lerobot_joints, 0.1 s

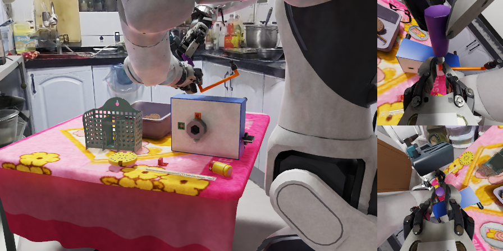R joints 26 -58 -33 -96 43 -20 41, 400 29 311, -7 74 -67, 84 -32 -43, 21. L joints 19 -36 12 -103 -1 -34 -7, 363 25 236, 3 -95 -31, -86 -18 48, 13. Camera -159 890 395, 52 -81 -28, -84 -54 0
{"right_j1.pos": 26.2, "right_j2.pos": -57.8, "right_j3.pos": -33.4, "right_j4.pos": -95.9, "right_j5.pos": 42.8, "right_j6.pos": -19.9, "right_j7.pos": 40.9, "right_grip.pos": 17, "left_j1.pos": 18.7, "left_j2.pos": -36.0, "left_j3.pos": 11.6, "left_j4.pos": -103.1, "left_j5.pos": -1.2, "left_j6.pos": -33.6, "left_j7.pos": -7.1, "left_grip.pos": 10}

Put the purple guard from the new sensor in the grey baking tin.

{"right_j1.pos": 27.9, "right_j2.pos": -59.2, "right_j3.pos": -31.5, "right_j4.pos": -91.6, "right_j5.pos": 46.0, "right_j6.pos": -20.5, "right_j7.pos": 44.2, "right_grip.pos": 0, "left_j1.pos": 18.8, "left_j2.pos": -36.0, "left_j3.pos": 12.0, "left_j4.pos": -103.0, "left_j5.pos": -1.1, "left_j6.pos": -33.6, "left_j7.pos": -7.6, "left_grip.pos": 0}
